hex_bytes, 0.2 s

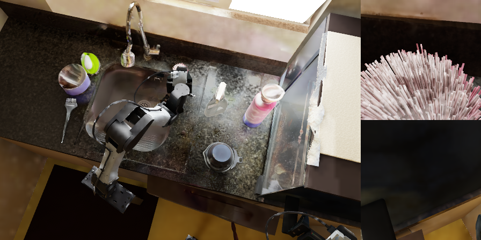R 389 820 -32, 46 57 68, 81 4 -59, 98. L 4 1033 571, 10 25 96, 99 -4 -9, 55. Camera 1118, 0 94 33, 100 0 0

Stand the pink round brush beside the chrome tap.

80080080080080080000088477A9458D281D7A07A6
